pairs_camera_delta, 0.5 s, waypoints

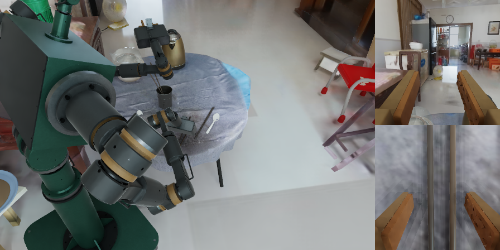R -17 30 1286, 17 26 95, 95 23 -23, 40. L -191 -477 1252, -31 -79 53, 95 -22 23, 29. Camera 926, 0 -73 -69

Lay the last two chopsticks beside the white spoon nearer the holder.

R: position x=+1 y=+3 z=+2 rotation rx=+0.1 ry=+0.5 rz=+0.4 grip=-1 | L: rotation rx=+0.3 ry=-0.1 rz=-0.2
